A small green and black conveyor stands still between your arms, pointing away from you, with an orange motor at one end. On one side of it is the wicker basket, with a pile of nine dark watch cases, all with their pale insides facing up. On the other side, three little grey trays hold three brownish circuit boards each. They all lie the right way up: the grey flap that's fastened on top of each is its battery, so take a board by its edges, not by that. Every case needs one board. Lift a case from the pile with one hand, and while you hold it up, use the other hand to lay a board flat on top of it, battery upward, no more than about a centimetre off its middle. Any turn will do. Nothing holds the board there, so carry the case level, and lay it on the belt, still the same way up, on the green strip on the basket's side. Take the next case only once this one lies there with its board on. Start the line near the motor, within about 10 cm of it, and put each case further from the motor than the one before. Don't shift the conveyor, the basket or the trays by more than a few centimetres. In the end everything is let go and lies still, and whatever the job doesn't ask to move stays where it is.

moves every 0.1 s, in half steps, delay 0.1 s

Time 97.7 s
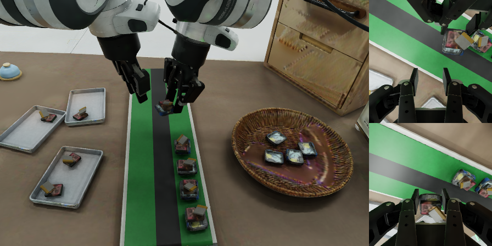C541 R501609384475596487546500411038e578512294 L477600384515598512559501419040e417503272

R534510488499532501490 L426516534483486517500
R535514489500534500490 L428524542482484516500
R531518491500532500490 L433526544482484516500
R525522491501532501490 L433530547482484516500
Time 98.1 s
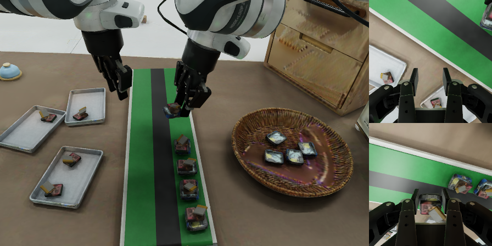C541 R506611383473596490533500406038e580510290 L465602389506600507566501425040e417505277

R521526492501534501490 L432532548482484516500
R517528494501532501490 L436530547481486515500
R513530495500530503490 L436534547481484515500
R507532498500526503490 L436538547481484515500
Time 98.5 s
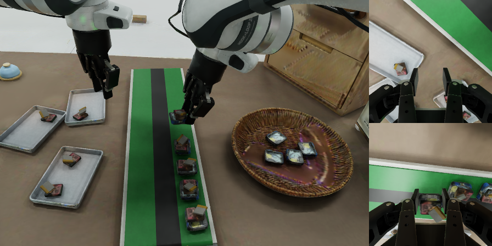C541 R509616382472596495519500402038e580508288 L454608396499600500572501430040e418509286

R504530498499522501490 L442538544481486515500
R500532500499516501490 L446548542478484515500
R496534502500510503490 L449556540478482515500
R490530505500508503490 L460550534479486513500
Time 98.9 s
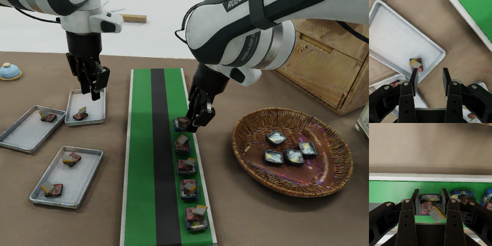C541 R511621381472596497512500401038e580508288 L444615401492599491578500437040e419515295

R489528506500506503490 L471546528481488512500
R486526509 L479538522481488512500
R485520510 L492520514486492509500
R485514510 L499506510492496506500
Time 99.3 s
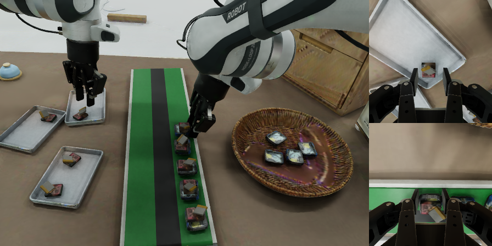C541 R512625381472596497511500401038e580508288 L439623405488598483582500443040e421522303

R485508510 L502496504494500503500
R485506510 L501490499
R485506510 L501488496
R485506510 L501490493
